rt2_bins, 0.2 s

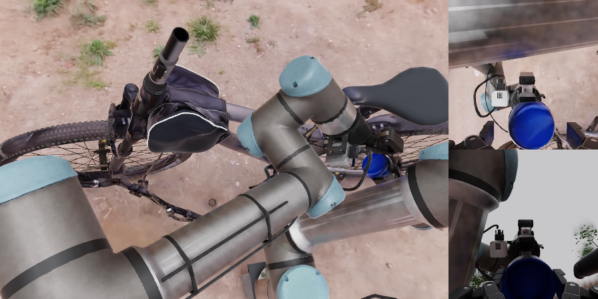R 236 -440 771, 37 66 65, 89 -44 -5, 62. L 245 -419 787, -36 -67 -65, 26 60 -76, 88. Camera 77 -2 1422, 35 -13 -93, -16 -98 8

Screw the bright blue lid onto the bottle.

0 128 128 128 128 128 128 193 127 126 126 128 128 128 12
